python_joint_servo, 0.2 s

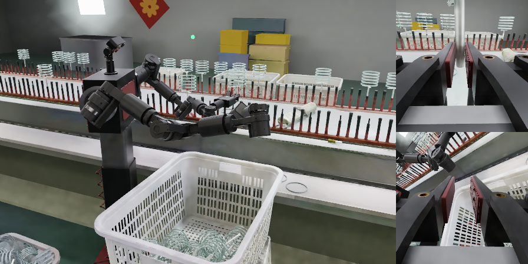R joints -37 45 111 -36 93 127 -44, 566 -292 447, -20 88 -42, 78 -13 -62, 21. L joints 23 98 -43 -49 40 133 -93, 578 379 391, 40 92 -2, 92 -40 3, 12. Camera 551 -1715 915, -9 93 -34, 99 10 0
right.servo_j([-0.646, 0.780, 1.946, -0.632, 1.628, 2.212, -0.760])
right.gripper.move(0.021)
left.servo_j([0.399, 1.710, -0.749, -0.862, 0.694, 2.314, -1.631])
left.gripper.move(0.012)

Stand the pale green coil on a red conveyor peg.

right.gripper.move(0.023)
left.servo_j([0.425, 1.706, -0.772, -0.849, 0.742, 2.373, -1.600])
left.gripper.move(0.000)
